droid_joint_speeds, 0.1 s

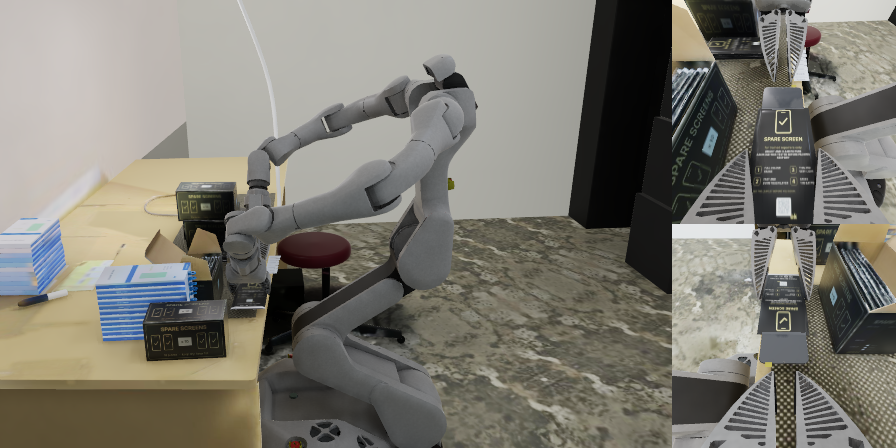R joints -25 -51 -80 -96 33 -26 47, 254 -10 36, 4 62 -78, 100 -4 2, 24. L joints 24 59 81 -77 -32 -1 -65, 259 161 40, -2 -65 -76, -100 3 0, 84. Base. Camera 148 1792 823, -7 -94 -34, -100 8 0

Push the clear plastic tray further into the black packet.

[-0.03, 0.12, 0.00, 0.23, 0.00, 0.06, 0.04, 0.79, 0.00, 0.00, 0.00, 0.00, 0.00, 0.00, 0.00, 0.34, 0.000, 0.000, 0.00]
